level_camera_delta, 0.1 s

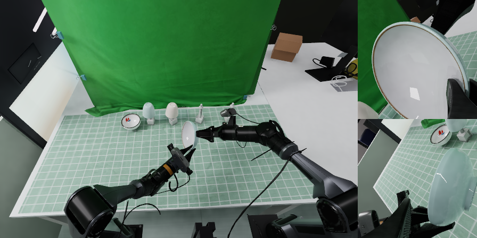R 95 580 406, -84 43 32, 54 64 54, 99. L 40 656 374, 70 8 71, 58 51 -63, 11. Camera 855, -2 77 63, 100 2 0

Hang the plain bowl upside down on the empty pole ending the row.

R495495498501498501501 L503474499508501493493
